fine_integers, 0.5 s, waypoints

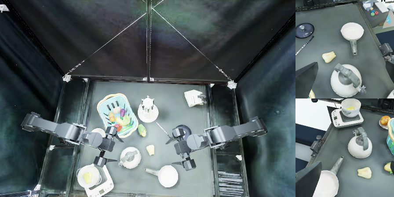R -100 -130 308, -22 73 -64, 95 30 1, 86. L -94 122 282, -20 -73 -65, -97 26 1, 86. Camera -205 -24 1218, 38 1 -92, 2 -100 0
-10045,-12961,30778,-13952,-19003,-6589,8600,-9383,12174,28165,14502,-18783,6507,8600

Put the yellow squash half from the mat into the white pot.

-10045,-12961,30778,-13952,-19003,-6589,8600,-8570,8319,24012,16455,-18708,5939,8600
